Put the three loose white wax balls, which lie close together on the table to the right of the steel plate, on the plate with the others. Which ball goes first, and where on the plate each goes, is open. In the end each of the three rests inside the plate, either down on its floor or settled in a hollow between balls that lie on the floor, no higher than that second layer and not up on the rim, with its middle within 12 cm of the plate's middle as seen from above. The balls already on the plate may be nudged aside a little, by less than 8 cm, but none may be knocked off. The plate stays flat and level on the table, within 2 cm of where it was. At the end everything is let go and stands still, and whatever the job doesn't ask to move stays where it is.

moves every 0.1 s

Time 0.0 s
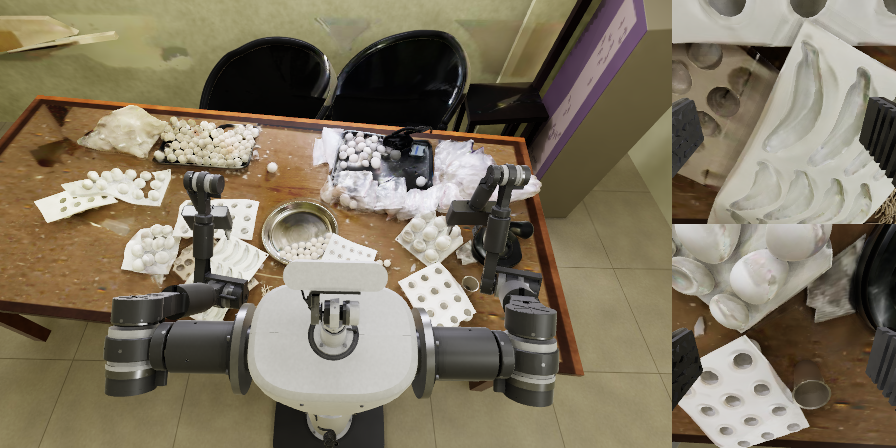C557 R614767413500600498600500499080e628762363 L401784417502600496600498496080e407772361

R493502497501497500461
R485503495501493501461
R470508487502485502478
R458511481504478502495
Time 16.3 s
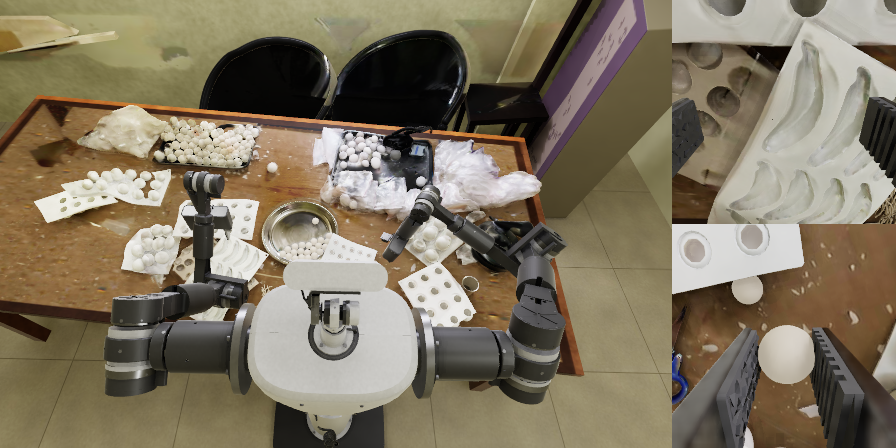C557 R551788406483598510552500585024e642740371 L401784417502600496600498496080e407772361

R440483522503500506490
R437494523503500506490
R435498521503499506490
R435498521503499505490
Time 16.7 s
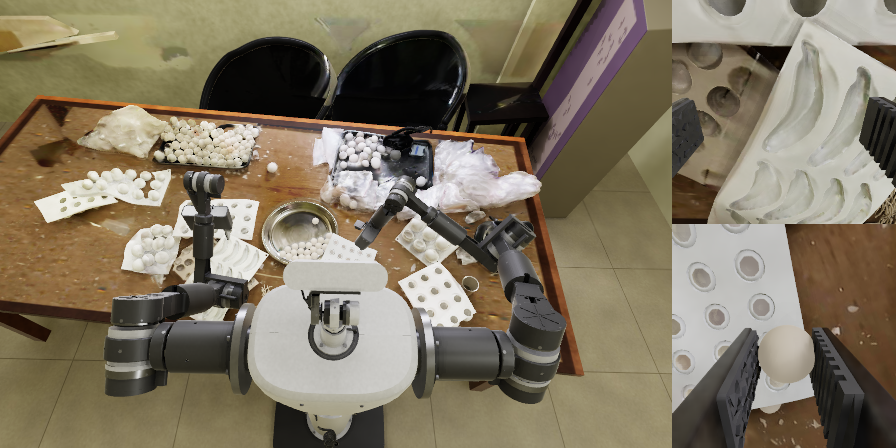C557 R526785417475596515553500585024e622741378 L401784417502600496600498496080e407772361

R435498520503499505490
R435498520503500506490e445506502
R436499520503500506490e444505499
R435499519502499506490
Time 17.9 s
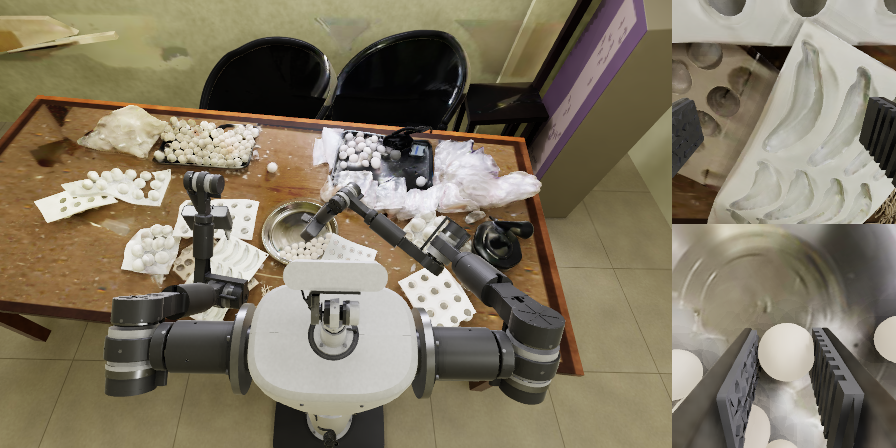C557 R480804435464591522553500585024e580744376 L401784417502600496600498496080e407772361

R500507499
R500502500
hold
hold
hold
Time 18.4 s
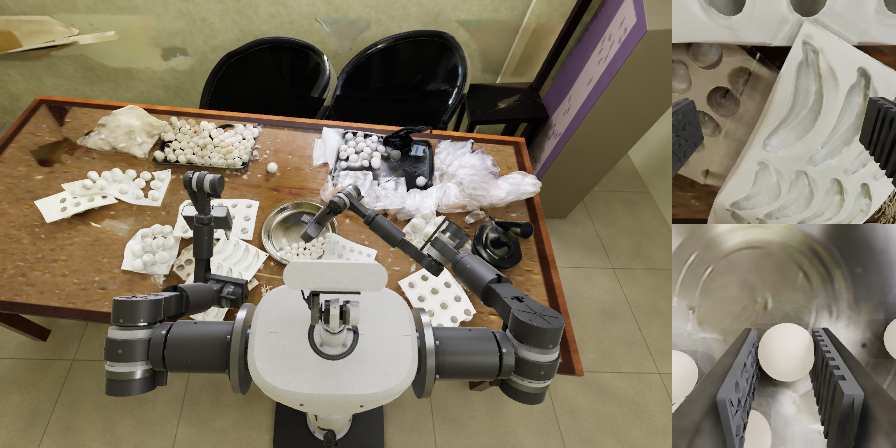C557 R480805435464591522552500585024e580745375 L401784417502600496600498496080e407772361

R500500499500500500518
R500500500500500500518
R500492500500500500512
R500483500
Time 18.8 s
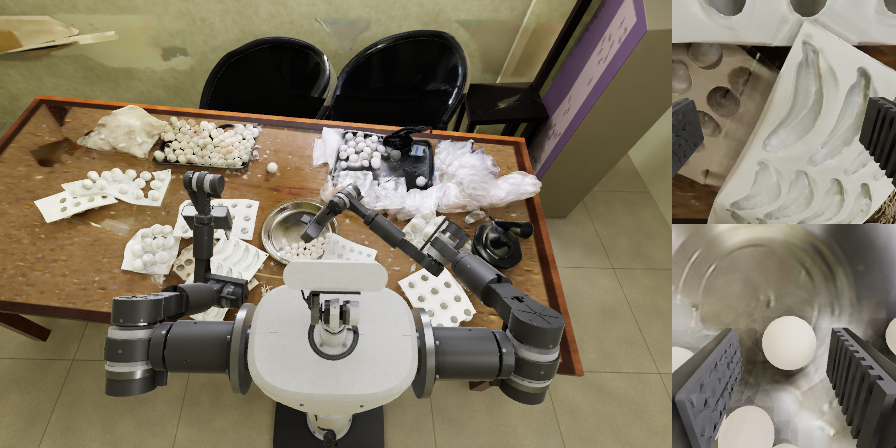C557 R480804435464591522552500585041e581744376 L401784417502600496600498496080e407772361

R504466498
R508452497
R527458491501498500500
R544468483501496500500
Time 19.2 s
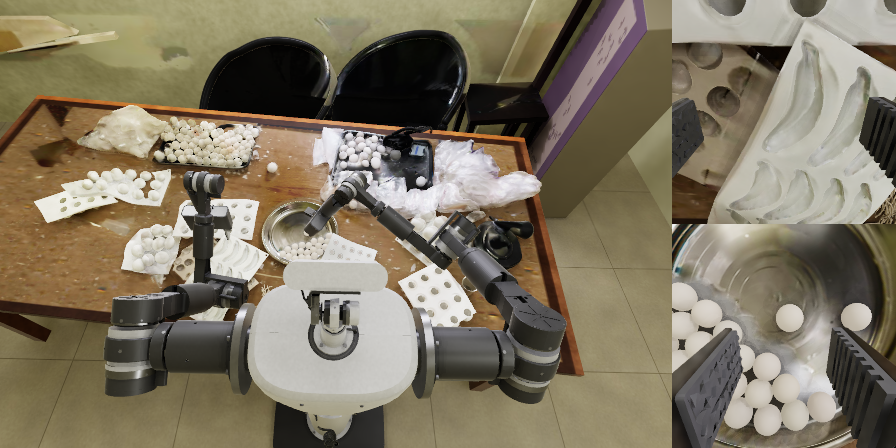C557 R487786431463591521550500586041e589741379 L401784417502600496600498496080e407772361

R556486480501496500500
R559497478501496500500
R562503476500497500500
R562503476500497500500e559517484
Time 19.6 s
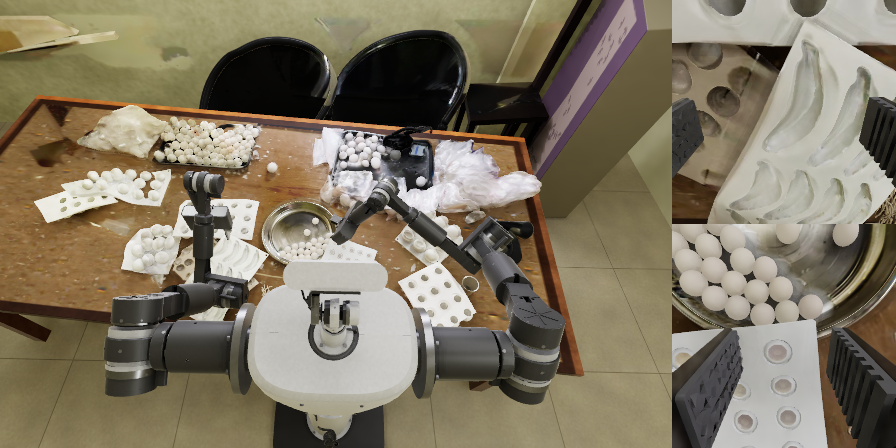C557 R510784420462590519545500590041e613746376 L401784417502600496600498496080e407772361

R562503475500497499500e558515481
R560503475500497500500
R560503475500496500500
R562503475500496499500
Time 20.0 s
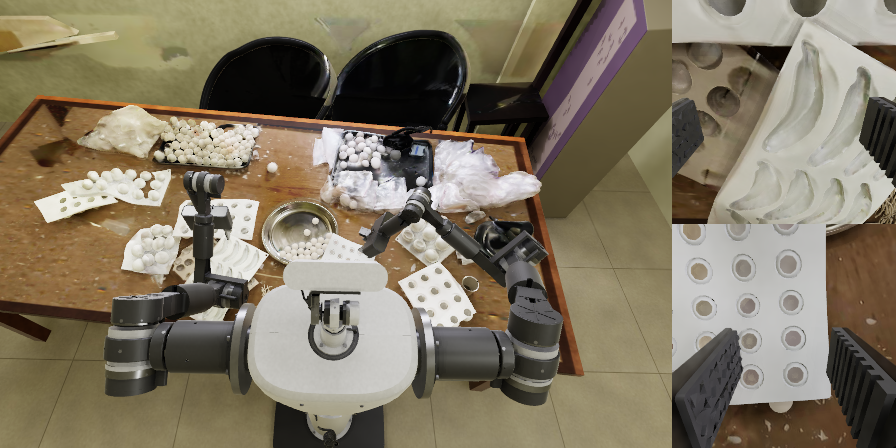C557 R533784408460590516539500592041e637749368 L401784417502600496600498496080e407772361

R560508476
R558512477500499499500
R535523485
R514532495
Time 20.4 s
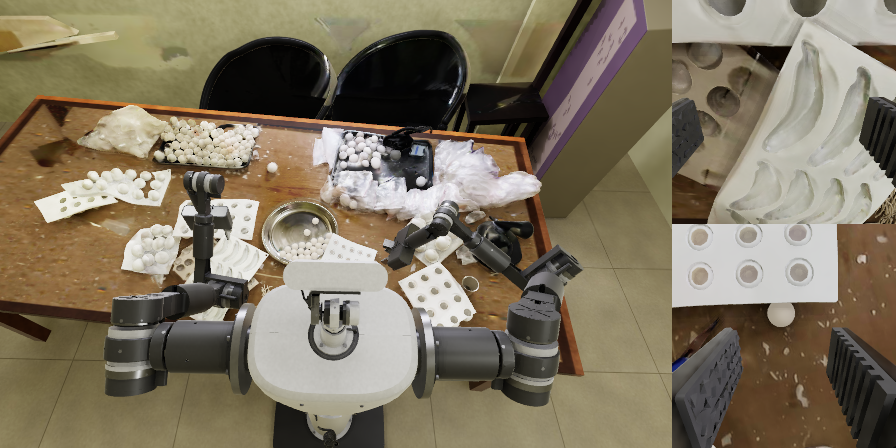C557 R550790400460590516537500593041e655749357 L401784417502600496600498496080e407772361

R500526497e505503493
R497518499e501499499
R498508501
R500503500
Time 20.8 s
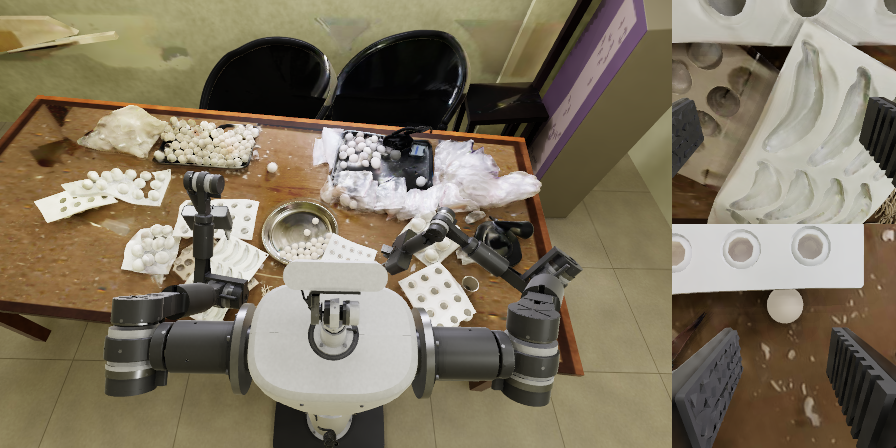C557 R550797400461591515537501593041e655750355 L401784417502600496600498496080e407772361

hold
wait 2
R497507501
R493513502
R492517501
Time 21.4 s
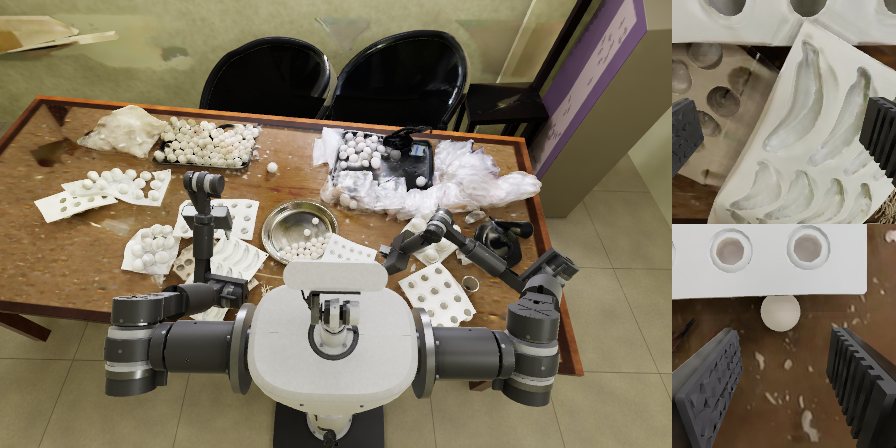C557 R548800401461591516537500593041e654751355 L401784417502600496600498496080e407772361

R491518501
R492515501e495501503
R492511501e496498505
R494506503
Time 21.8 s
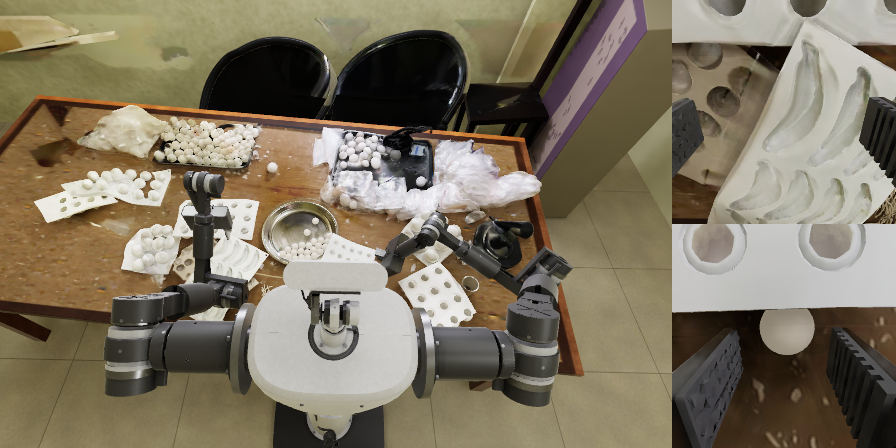C557 R545806401461591515537500593041e652753356 L401784417502600496600498496080e407772361

R494502502
R496501501
hold
R500500500500500500460e503493504
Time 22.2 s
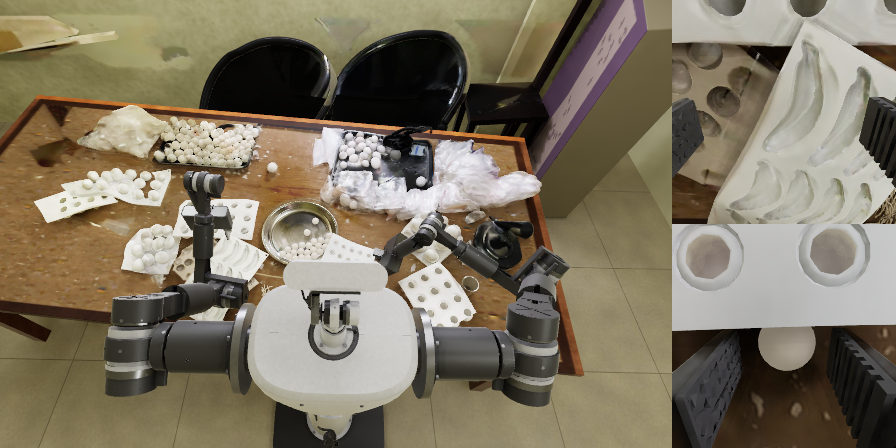C557 R544806402461591515537500593033e650753356 L401784417502600496600498496080e407772361

R500500500500500500460e504492505
R501500501501500500475
R500500500500500500477
R500500499500500500477
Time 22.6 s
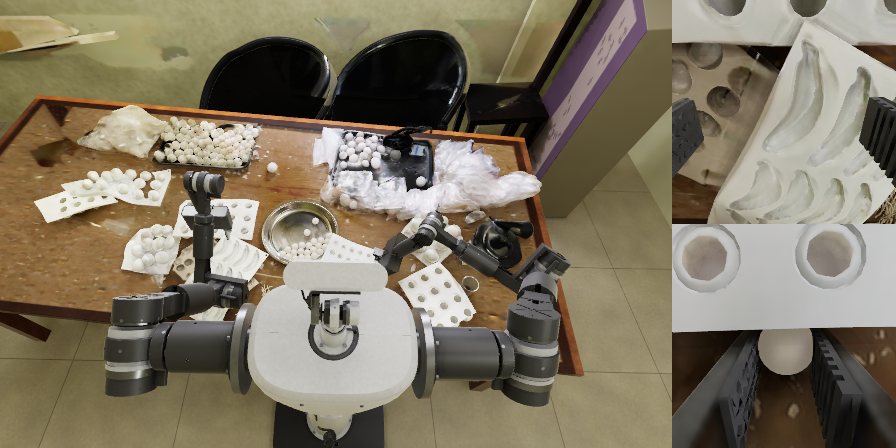C557 R544806402461591516537500593023e651751357 L401784417502600496600498496080e407772361

R499500500500500500477
hold
hold
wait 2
R507495498
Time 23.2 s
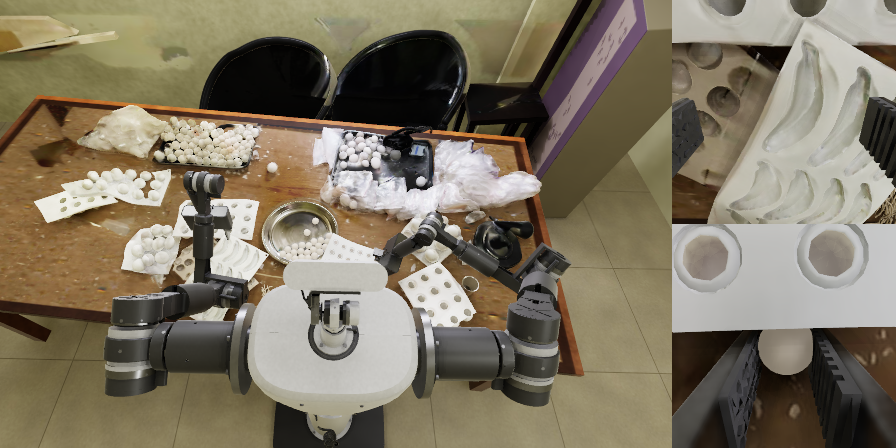C557 R544806402461591515537500593023e652750358 L401784417502600496600498496080e407772361

R514490496
R511468498
R505449501501501500490
R482451517502503500490
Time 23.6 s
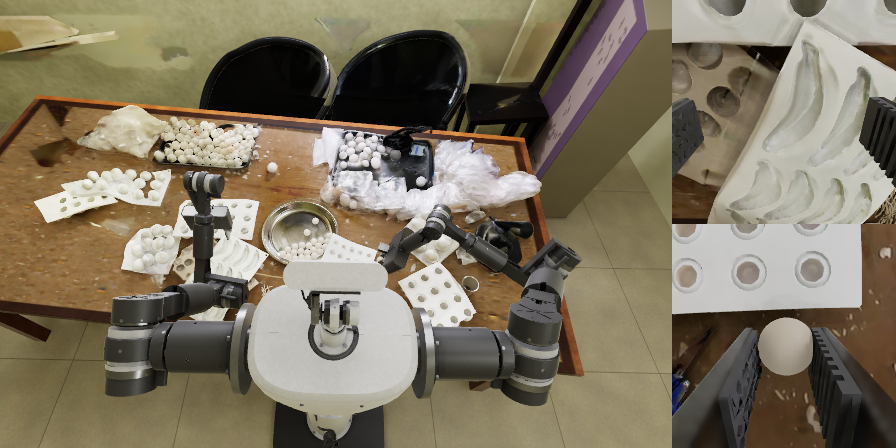C557 R546793401462591515538501592023e652745361 L401784417502600496600498496080e407772361

R463462529501504500490
R448477534501504501490e447493534
R443490537501504501490e442497529
R442497536500503501490
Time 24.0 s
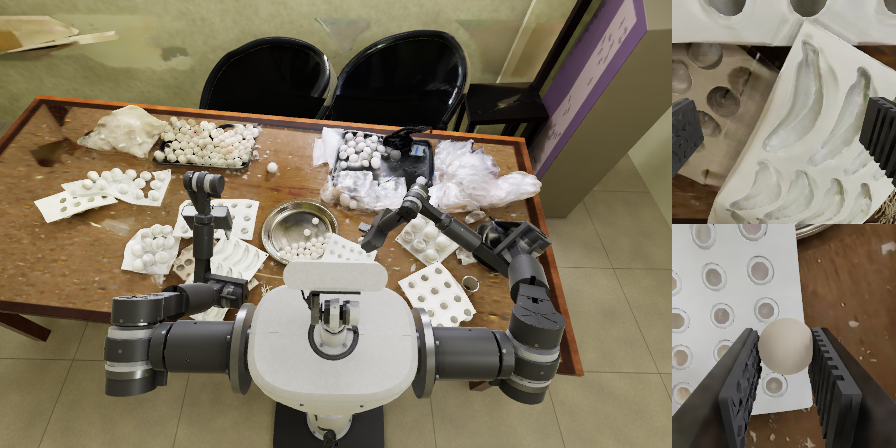C557 R528785417463591519545500589023e632742374 L401784417502600496600498496080e407772361

R441497536500504501490
R441497535500504500490
R441497535500504500490
R444504533500503501490e435496505
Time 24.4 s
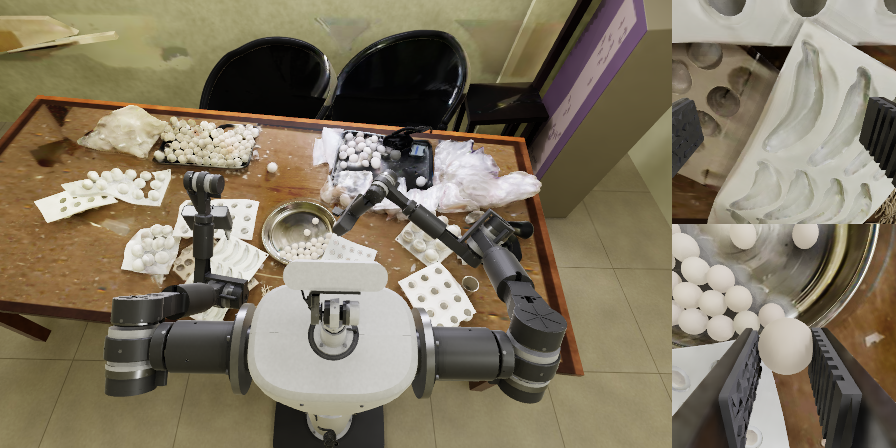C557 R506786433464591522550499586023e608740380 L401784417502600496600498496080e407772361

R447512530499502501490e437498500
R461526518
R476535509
R490535504
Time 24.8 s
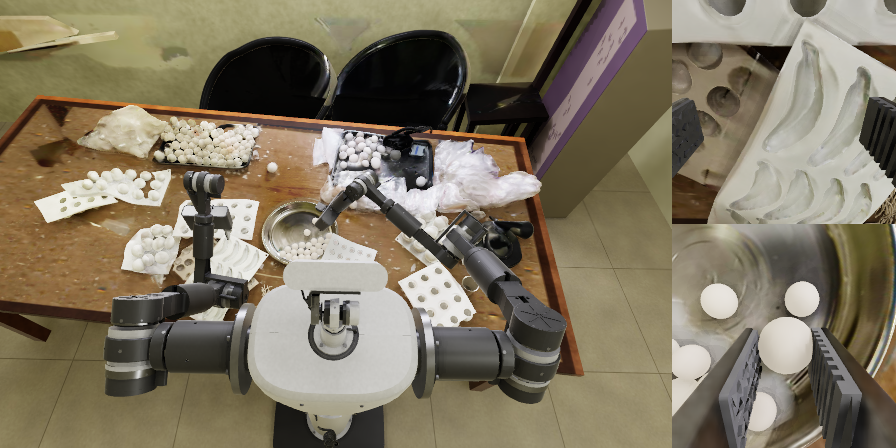C557 R493796442464591522552500586023e591741380 L401784417502600496600498496080e407772361

R496531499
R499522498
R500515498
R500507499
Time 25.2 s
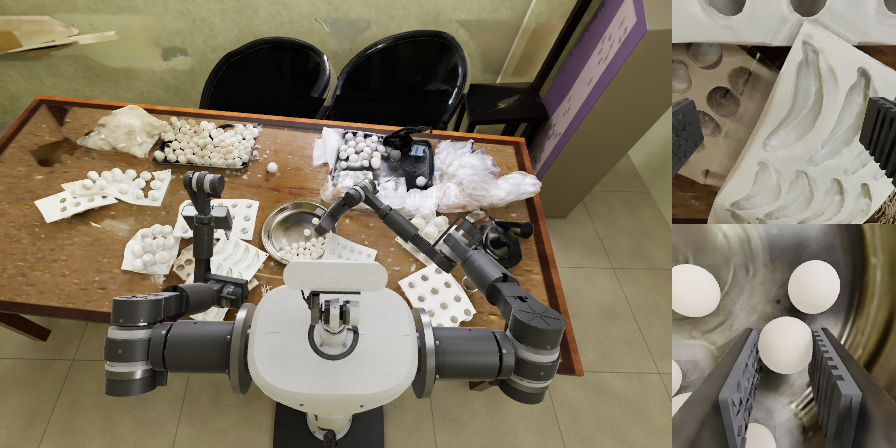C557 R492804442464591522552500585023e590744378 L401784417502600496600498496080e407772361

R500502499
hold
hold
R500500500500500500519
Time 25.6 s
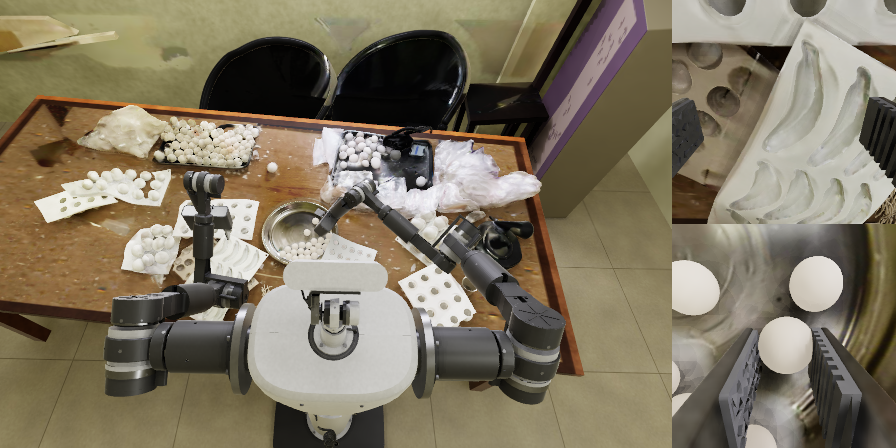C557 R492804442464591522552501585026e590744378 L401784417502600496600498496080e407772361

R500500500500501500519
R500494500500500500513
R500489500
R501476500
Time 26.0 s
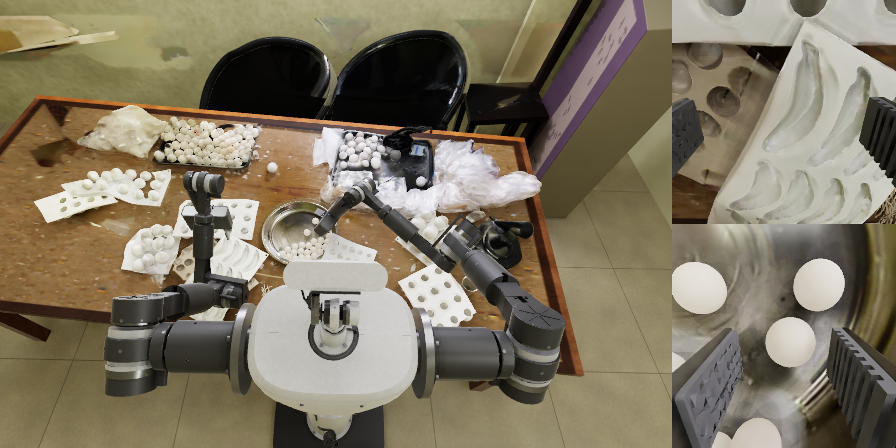C557 R492802441464591521552501586041e590743378 L401784417502600496600498496080e407772361

R503464499
R507460499
R510461497
R509472498
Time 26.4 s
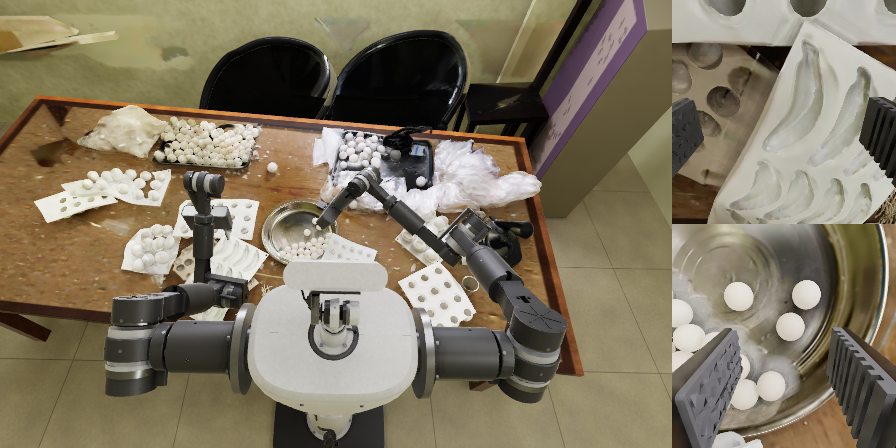C557 R495787439464591521551500586041e594739381 L401784417502600496600498496080e407772361

R506483499
R503492500
R501497501
hold
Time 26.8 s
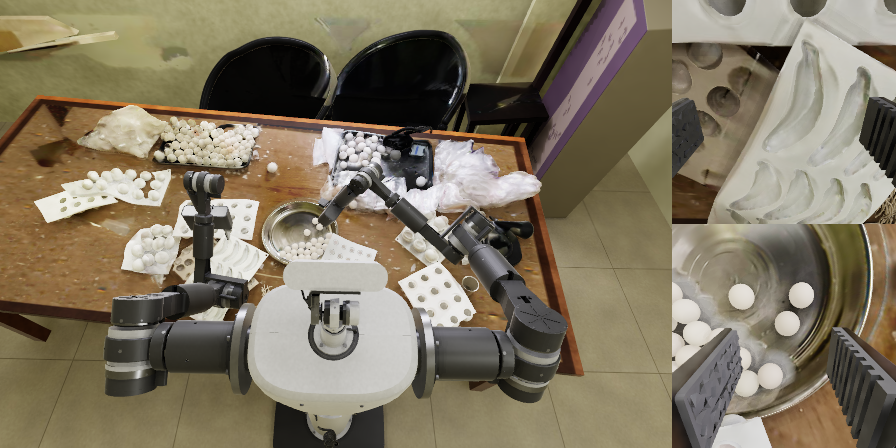C557 R496784439464591521552500586041e595738382 L401784417502600496600498496080e407772361

hold
hold
hold
hold
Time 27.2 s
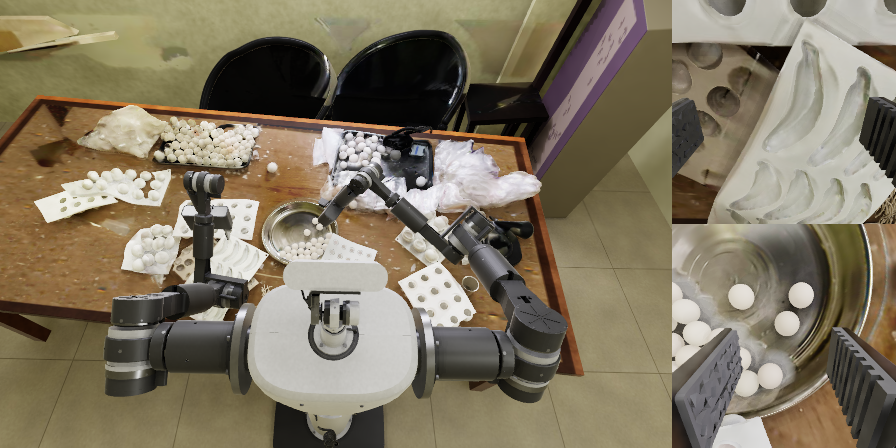C557 R496784439464591522552500586041e595738382 L401784417502600496600498496080e407772361

hold
hold
hold
hold
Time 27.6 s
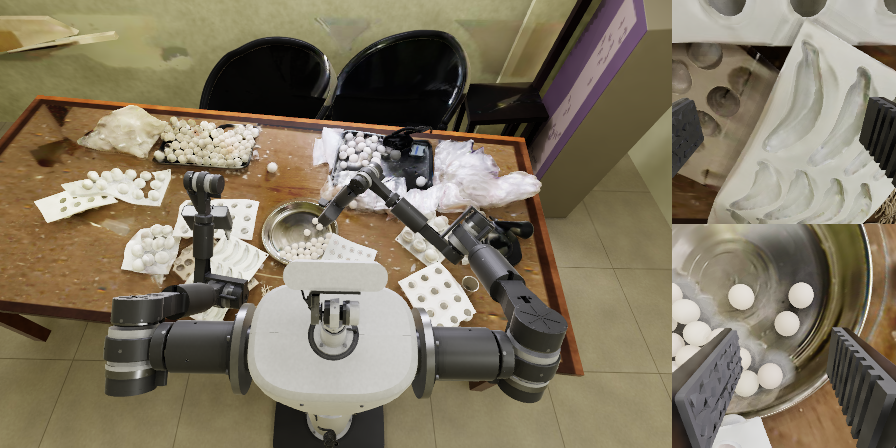C557 R496784439464591522552500586041e595738382 L401784417502600496600498496080e407772361

hold
hold
hold
hold
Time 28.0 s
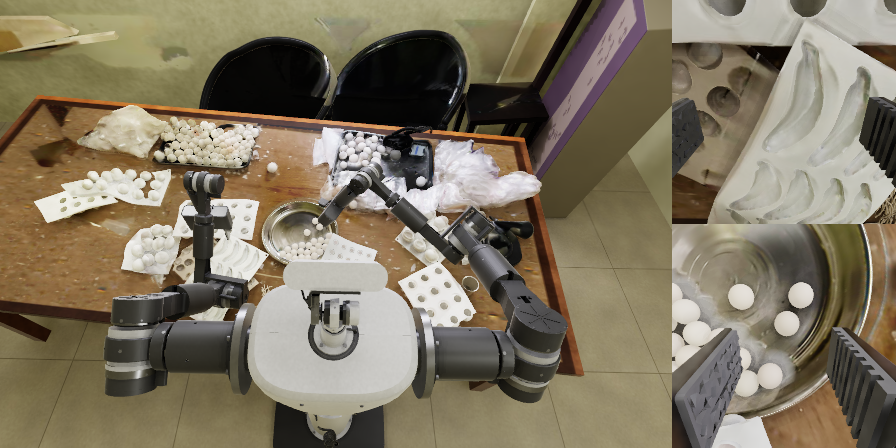C557 R496784439464591522552500586041e595738382 L401784417502600496600498496080e407772361

done
